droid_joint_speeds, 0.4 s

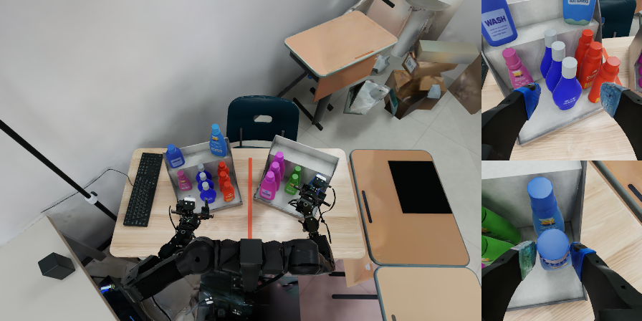R joints 6 29 -8 102 18 -44 -57, 351 -290 197, 65 -41 -65, -52 -85 2, 32. L joints 61 -63 -20 134 -56 26 -2, 265 220 275, 93 -9 -35, -10 -100 -1, 60. Camera -180 11 1345, 51 3 -86, 3 -100 -2

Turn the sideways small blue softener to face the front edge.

[0.11, -0.56, 0.22, -0.19, -0.69, 0.01, -0.16, 1.00, 0.00, 0.00, 0.00, 0.00, 0.00, 0.00, 0.00, 0.34]
